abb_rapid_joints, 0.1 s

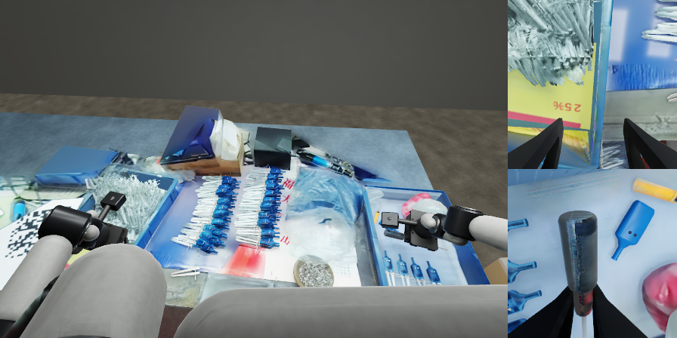R joints -14 58 -43 -83 -12 21 -33, 431 -378 52, 22 -1 -98, 93 -30 21, 15. L joints 30 55 29 -124 17 66 -31, 382 451 161, 34 6 -94, -21 -97 -13, 50. Torso joints 680. Base. Camera 63 58 763, 69 3 -73, 0 -100 -4
T_ROB_R: MoveAbsJ [-14.4,57.5,-43.3,-83.4,-12.3,20.8,-32.5], vmax, fine, tool0;
T_ROB_R: g_MoveTo 15.3;
T_ROB_L: MoveAbsJ [30.2,54.8,29.2,-123.9,16.9,66.3,-31.3], vmax, fine, tool0;
T_ROB_L: g_MoveTo 49.9;
Set_torso [680.0];
Set_base [0.0,0.0,0.0];

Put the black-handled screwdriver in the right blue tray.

T_ROB_R: MoveAbsJ [-13.3,53.1,-41.5,-78.1,-15.1,18.5,-32.8], vmax, fine, tool0;
T_ROB_R: g_MoveTo 0.0;
Set_base [-0.1,0.1,0.0];
